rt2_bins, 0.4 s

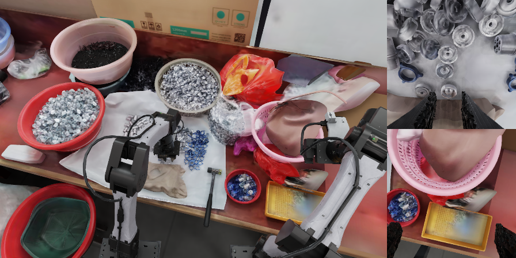R 261 -357 323, 45 0 -89, 2 -100 1, 94. L 357 126 32, -10 -1 -99, 0 -100 1, 28. Camera -83 5 947, 55 2 -84, 5 -100 0

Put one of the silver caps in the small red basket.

0 128 128 128 128 128 128 0 128 128 128 128 129 128 180
